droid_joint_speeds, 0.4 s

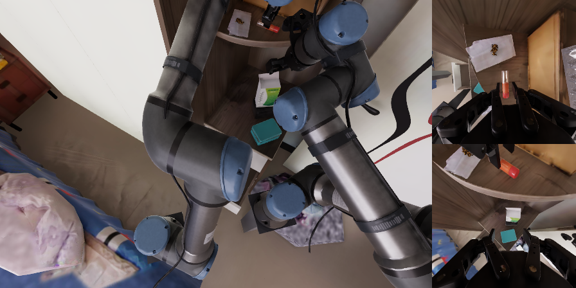R joints -73 -54 -113 -76 81 16, 375 -293 1103, 48 -2 -88, -3 -100 1, 69. L joints -127 -117 -37 -101 98 -83, 507 -281 1183, 30 -5 -95, 68 -68 26, 30. Camera -78 36 1648, 41 -10 -91, -24 -97 0

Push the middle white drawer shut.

[0.00, 0.00, 0.00, 0.00, 0.00, 0.00, 0.22, 0.00, 0.44, -0.65, 0.11, 0.18, 0.36, 0.66]
